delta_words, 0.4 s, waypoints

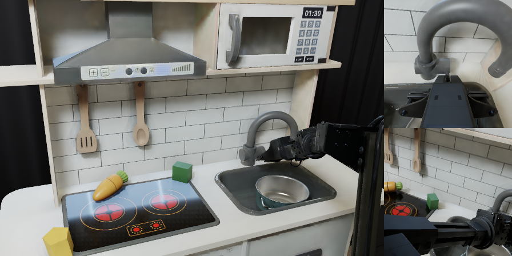R 206 385 777, -20 53 82, 95 -10 30, 8. Camera 480, 1 38 93, 100 -4 0

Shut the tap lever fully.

R left 4 up 16 away 10 tipaway 1 close 2
